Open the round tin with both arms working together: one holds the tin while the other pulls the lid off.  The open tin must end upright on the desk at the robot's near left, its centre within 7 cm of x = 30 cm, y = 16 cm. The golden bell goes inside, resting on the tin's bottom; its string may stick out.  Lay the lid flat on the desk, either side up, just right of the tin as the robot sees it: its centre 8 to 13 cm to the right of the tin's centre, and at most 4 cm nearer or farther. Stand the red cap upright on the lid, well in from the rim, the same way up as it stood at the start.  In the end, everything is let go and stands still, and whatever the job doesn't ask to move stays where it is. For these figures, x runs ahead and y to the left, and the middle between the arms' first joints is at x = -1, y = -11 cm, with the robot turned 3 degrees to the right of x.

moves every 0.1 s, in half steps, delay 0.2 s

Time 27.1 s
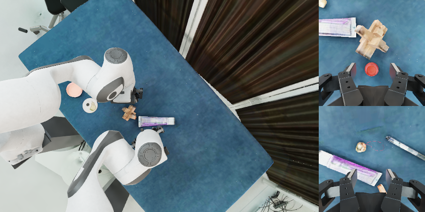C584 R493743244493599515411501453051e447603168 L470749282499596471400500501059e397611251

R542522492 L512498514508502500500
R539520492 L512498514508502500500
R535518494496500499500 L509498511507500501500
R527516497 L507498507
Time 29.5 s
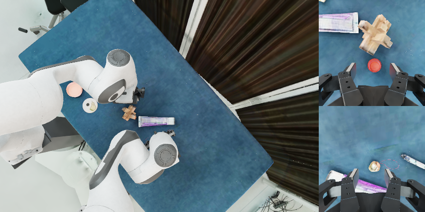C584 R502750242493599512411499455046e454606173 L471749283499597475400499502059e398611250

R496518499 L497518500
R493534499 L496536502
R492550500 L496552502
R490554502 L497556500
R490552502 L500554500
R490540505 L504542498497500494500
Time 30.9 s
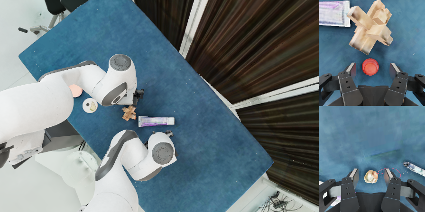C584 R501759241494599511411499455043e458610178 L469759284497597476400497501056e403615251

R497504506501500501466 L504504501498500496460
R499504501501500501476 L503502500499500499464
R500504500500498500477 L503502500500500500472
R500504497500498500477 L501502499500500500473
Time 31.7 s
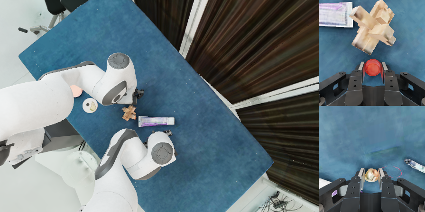C584 R500759242494599512411500455023e458610178 L471759284500597475400500501027e402615252

R500504497
R500492497 L500488500
R500482497 L500476500
R494452497 L497444500
R490424499 L493412499
R465408500 L486402498
R439402499 L478400494
R436420493 L474422490
R419436486 L460436485500498506490
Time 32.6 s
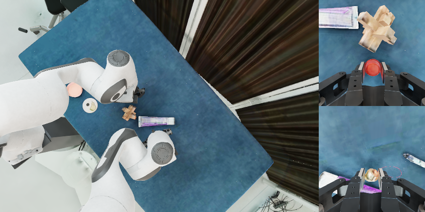C584 R499752245493599514411500455023e454607175 L473751285502597475400502503027e399612252

R408450482 L448446483499498507490
R404456481 L441448482499498507490
R400456482 L437454481499498507490
R399454484 L434462481500498506490
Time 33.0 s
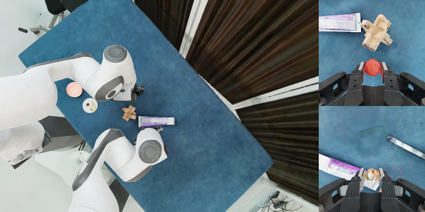C584 R486746247493599514411500454023e447603170 L471744285502597475400503503027e393608252

R414456482 L437468481500498506490
R418456480 L417478476500496506490
R420458479 L400484474500496506490
R441464476 L410486478
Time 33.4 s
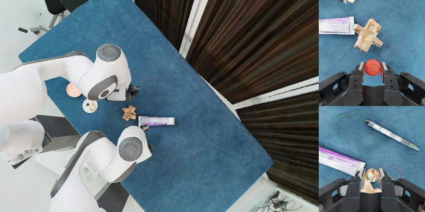C584 R474743248492599514411500454023e441601166 L466742284501597474400502503027e388606252

R452468476 L403488477
R463472475 L398490475
R466474475 L387494473
R473476476 L404492475
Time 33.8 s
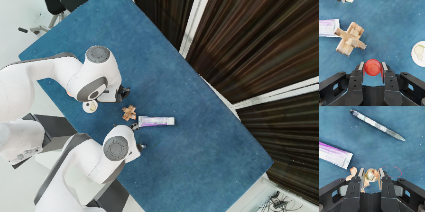C584 R466740249492599514411500454023e437600163 L453744283499597474400500502027e381603252

R478478477 L401492475
R482478478 L398492475
R483478477 L393494476
R485480478 L407492478
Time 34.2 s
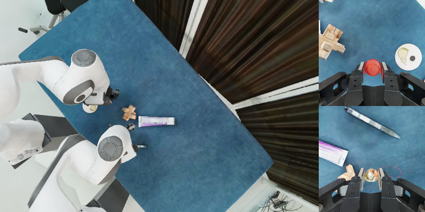C584 R463739249493599514411500454023e436600162 L443745281499597474400499502027e375601252

R488480478 L417492476
R490482478 L427494477
R492482476 L435494479
R493482475 L441496479
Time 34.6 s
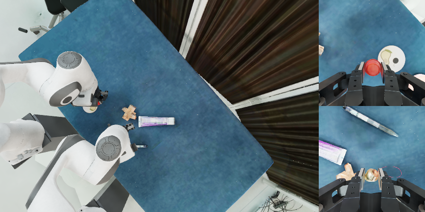C584 R462739249492599514411500454023e435599161 L433747280499597474400499501027e368600252

R493482475 L449494481
R495482479 L454494483
R496486486 L462492485
R501492493 L465496485
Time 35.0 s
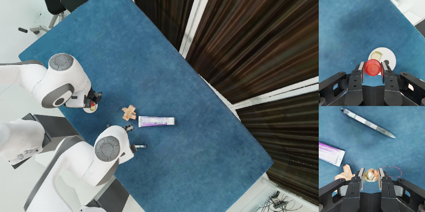C584 R461738247493599512411499455023e434599159 L427748279499597474400499501027e364599252

R503498497 L468498485
R504502501 L467502486
R503504503 L467502486
R502504504 L471498487
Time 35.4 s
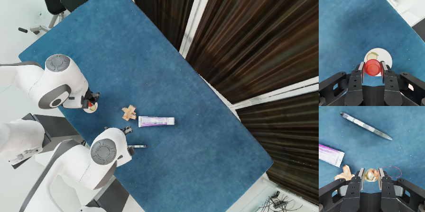C584 R461736246494599512410500455023e433598157 L425748278499597475400499500027e363599252

R502504504 L477496487
R500504506 L481494488
R500504506 L484492488
R500504506 L482492487
